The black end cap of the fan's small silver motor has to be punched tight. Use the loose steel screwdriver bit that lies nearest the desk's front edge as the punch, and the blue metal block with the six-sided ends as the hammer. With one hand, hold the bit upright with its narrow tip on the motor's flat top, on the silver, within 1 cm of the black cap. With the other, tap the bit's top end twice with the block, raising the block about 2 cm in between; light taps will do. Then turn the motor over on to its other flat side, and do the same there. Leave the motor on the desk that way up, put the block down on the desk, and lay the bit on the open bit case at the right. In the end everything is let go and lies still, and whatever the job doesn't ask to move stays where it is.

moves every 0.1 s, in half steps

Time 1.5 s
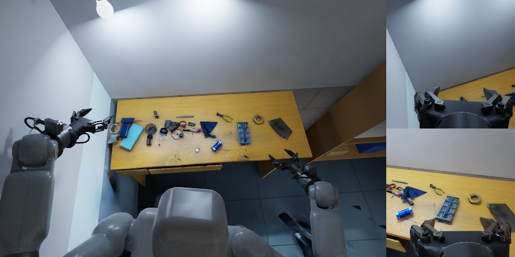C566 R608768341471559575594502535090e618724191 L415689352525559577595500468089e413639207

R492506500498496499460 L519518514498502508500
R483510501497492497460 L537536528495504515500
R477512501497488497460 L554550536492506518500
R483508501499492497475e510460509 L535534521495504511500e495490530
R487510502497494497486e509454511 L533532521495504511500e489492530
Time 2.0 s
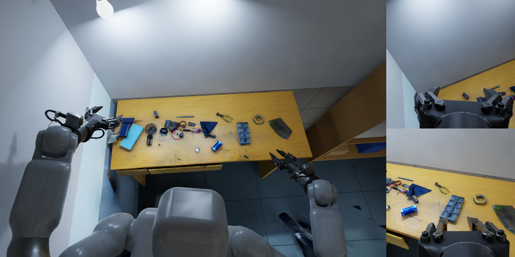C566 R605770342468560573592501540040e620721193 L422696359520564574594509466089e416634215

R484518499495492496494 L539538529496504513500
R475516500495488496500 L554548534493506517500
R485510500497492497500 L534534519495504511500
R485508502499492497500e508474513 L534534519495504511500e487494536
R482510503497492497500e510470516 L540542525495504511500e483494547
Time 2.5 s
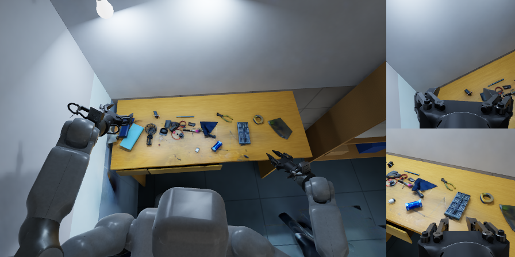C566 R601773342464563569588499547036e622716196 L431705365515569571591518463089e417631225

R477518499495490496500 L557552526494508513500
R485510502496492499500 L535534515495506509500
R485508502496492499500 L534536513496506507500e492496539
R482510503497492497500 L540542519496506507500e486498550
R477512501497490497500e509480519 L554554521495508509500
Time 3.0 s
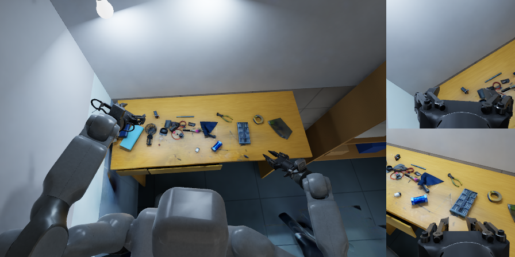C566 R596776342461566564585499553036e624713200 L441715370513572568587524458089e416630237

R483508501499492497500e506478514 L536536513496504507500
R484512499497492497500 L534538511496504507500e493500542
R480514498497490497500 L541544515496506507500e485504554
R477512501497488497500 L556556515494508505500
R484508503498492499500 L534534511497506503500
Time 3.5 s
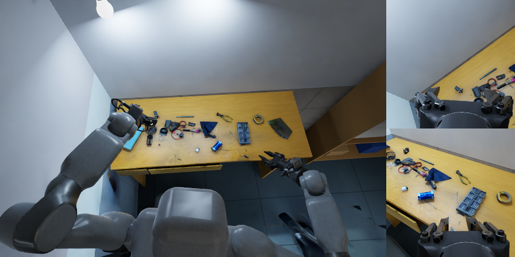C566 R592779341458568560581498559036e625710203 L451726374512575565584527453089e417629250

R484508503499494497500 L532534510497506503500e493506544
R481510500497492497500 L542542513499506504500e489510555
R475512500495488496500e509488526 L553556512496508505500
R482508503497492497500e507486519 L536538505497506503500
R485510502497492497500 L534536506497504501500e494512546
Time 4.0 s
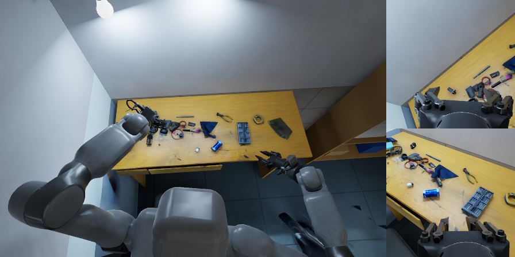C566 R588781342456571555577498564036e627709208 L460736376512577563580530448089e419631261

R481512500497492497500 L543542509497504501500e490516558
R477512501497490497500 L555558505493506502500
R483508501498492499500 L536536505496504501500
R483508501498492499500 L534534504497504501500e494518546
R482510503497490497500 L542542507497506501500e490524558
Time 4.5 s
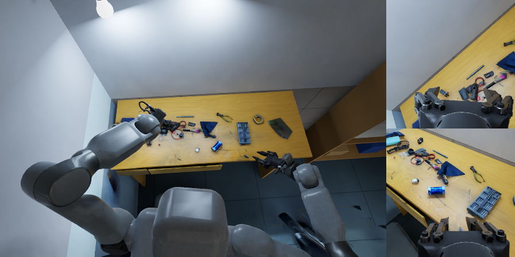C566 R584783342454573550572498570036e628709211 L469747378513579560578529445089e418634273

R476512503497488497500 L556558501494508500500
R484508503499494497500 L535534503
R483508501499494497500 L535534501498504499500e497522543
R481510500497490497500e505494523 L543542503498504499500e493532556
R475512500497488497500e508496530 L556558496494506498500
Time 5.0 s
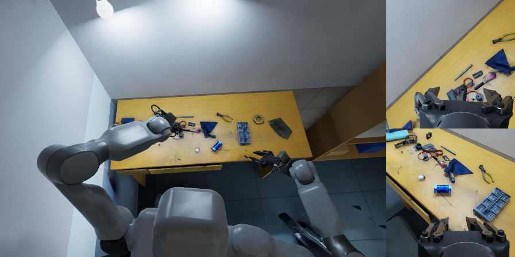C566 R580786342452575545566497575036e629710216 L480758378515581557576527440089e419640287

R485510502496492499500 L536534499
R483510501496492499500 L534534498496502499500e497528543
R482510503497492497500 L544542499497504497500e496540553
R475512500497490497500 L557558493495506496500
R481508500499492497500 L535534496
